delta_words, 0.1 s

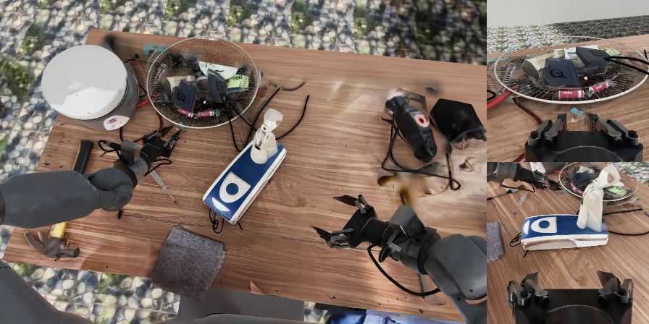R 185 755 185, -54 71 46, 65 0 76, 87. L -206 908 481, 38 47 79, 90 0 -43, 28. Camera 927, 0 93 38, 100 0 0

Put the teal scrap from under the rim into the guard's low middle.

R right 0 tipaway 0 open 1 L right 1 down 2 away 3 tipaway 0 open 1
